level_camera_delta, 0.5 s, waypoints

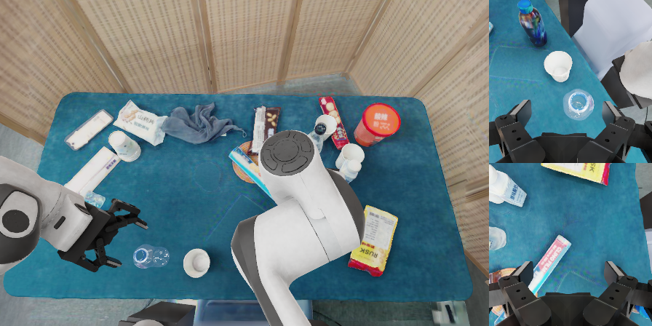R 132 625 129, 24 97 -1, -16 3 -99, 85. L -252 622 41, 45 85 -25, -52 2 -86, 85. Camera 849, 1 93 36, 100 -1 0

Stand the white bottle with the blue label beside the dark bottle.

R550490550496502498501 L488480504499500504501
